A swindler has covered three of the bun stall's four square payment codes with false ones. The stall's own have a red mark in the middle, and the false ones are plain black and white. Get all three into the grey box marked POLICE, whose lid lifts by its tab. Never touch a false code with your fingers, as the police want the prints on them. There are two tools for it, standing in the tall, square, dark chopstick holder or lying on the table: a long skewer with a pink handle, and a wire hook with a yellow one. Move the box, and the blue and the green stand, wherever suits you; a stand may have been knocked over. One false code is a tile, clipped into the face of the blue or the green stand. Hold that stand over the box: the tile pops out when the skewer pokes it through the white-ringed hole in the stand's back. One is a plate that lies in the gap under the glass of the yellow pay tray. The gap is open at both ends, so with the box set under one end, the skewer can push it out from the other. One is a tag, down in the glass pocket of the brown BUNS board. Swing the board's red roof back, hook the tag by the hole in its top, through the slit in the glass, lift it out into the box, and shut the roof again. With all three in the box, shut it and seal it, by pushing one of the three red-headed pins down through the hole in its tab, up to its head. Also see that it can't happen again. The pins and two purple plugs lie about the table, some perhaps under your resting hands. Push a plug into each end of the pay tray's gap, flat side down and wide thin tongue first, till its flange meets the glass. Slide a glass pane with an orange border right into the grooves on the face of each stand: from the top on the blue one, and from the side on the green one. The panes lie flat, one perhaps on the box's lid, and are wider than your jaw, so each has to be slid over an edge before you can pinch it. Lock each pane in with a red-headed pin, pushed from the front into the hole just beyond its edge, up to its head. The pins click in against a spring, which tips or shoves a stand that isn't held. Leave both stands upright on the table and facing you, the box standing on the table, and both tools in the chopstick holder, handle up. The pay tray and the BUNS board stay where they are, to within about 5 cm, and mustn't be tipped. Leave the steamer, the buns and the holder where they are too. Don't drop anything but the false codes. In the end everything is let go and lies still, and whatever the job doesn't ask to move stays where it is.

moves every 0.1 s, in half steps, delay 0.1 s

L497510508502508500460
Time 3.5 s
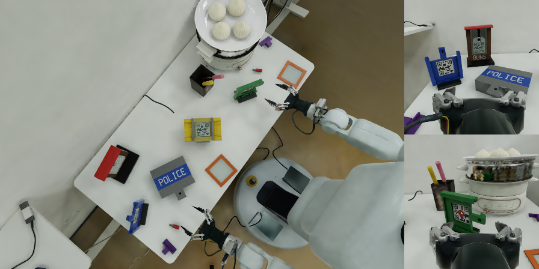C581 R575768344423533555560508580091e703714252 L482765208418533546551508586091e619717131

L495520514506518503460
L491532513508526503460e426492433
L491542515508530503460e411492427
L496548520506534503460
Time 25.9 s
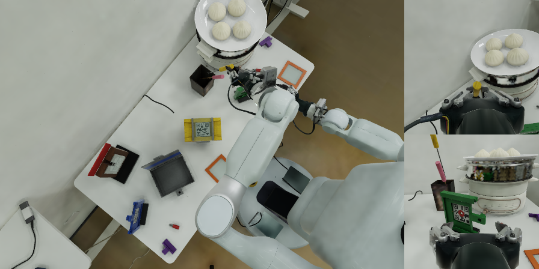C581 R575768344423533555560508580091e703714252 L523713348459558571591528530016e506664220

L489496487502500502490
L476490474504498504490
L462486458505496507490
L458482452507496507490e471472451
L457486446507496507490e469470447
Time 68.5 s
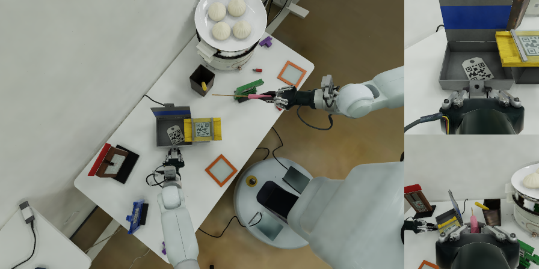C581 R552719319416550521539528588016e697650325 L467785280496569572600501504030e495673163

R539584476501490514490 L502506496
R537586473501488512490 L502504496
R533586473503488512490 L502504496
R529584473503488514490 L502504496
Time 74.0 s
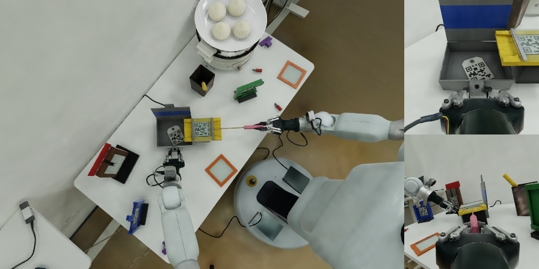C581 R556771301400503496497526596016e699712283 L468785279497569572600501504030e495674162

R484500498e488520479
R484498502
R486500503500500502490
R484500502
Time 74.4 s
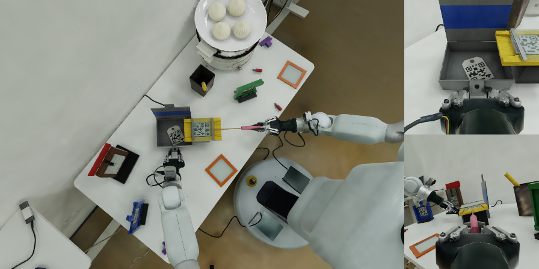C581 R554771301400503495496526596016e698715280 L468785279497569572600501504030e495674162

R482500500
R482498498
R484500500e487514487
R482500500e487516485
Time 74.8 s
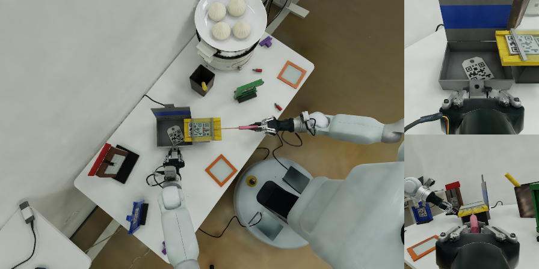C581 R551771301400503495496526596016e696717280 L468785279497569572600501504030e495674162

R482498504
R482496502
R484498502
R484500500
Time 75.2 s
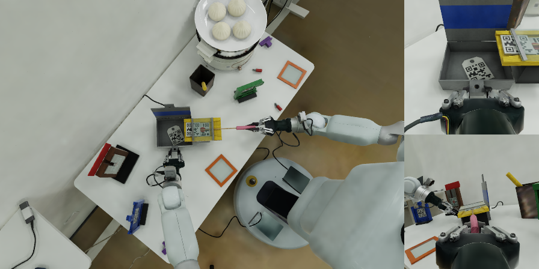C581 R548771301400502495496526596016e694719278 L468785279497569572600501504030e495674162

R482500498
R482500498
R482498498
R484500500
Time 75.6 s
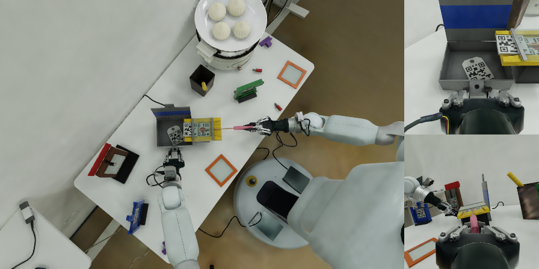C581 R545771301400502495496526596016e692720278 L468785279497569572600501504030e495674162

R482500500
R482500500
R482498498
R484500498
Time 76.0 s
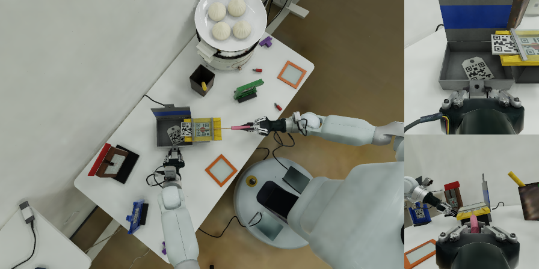C581 R542771301400502495496526596016e690722278 L468785279497569572600501504030e495674162

R482500498
R482500498
R482498498
R484500498
